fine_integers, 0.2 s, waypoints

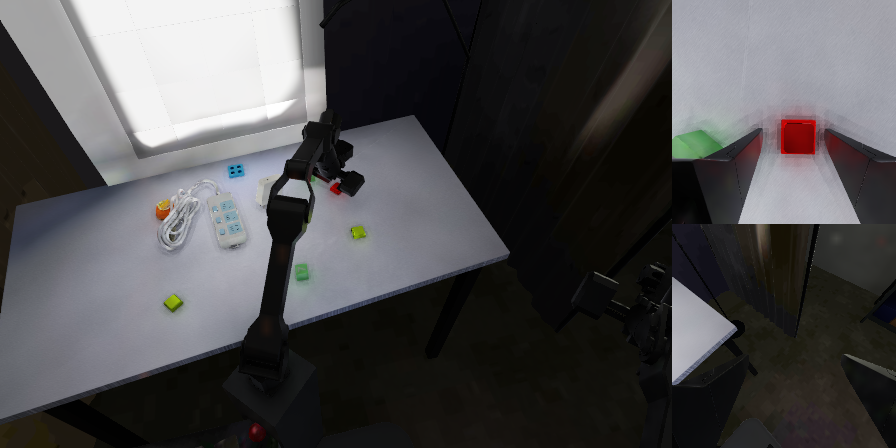R 352 -253 274, 76 -2 -65, -1 -100 1, 86. L 523 431 19, 32 -2 -95, -8 -100 0, 56. Camera -167 -27 864, 52 35 -78, 55 -83 0
35165,-25281,27437,28406,-135,13064,8600,52339,43145,1912,30877,-1318,5063,5645

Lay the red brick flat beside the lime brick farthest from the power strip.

35166,-25279,27440,28417,-114,13075,8600,52282,43137,1956,30870,-1415,4974,1972
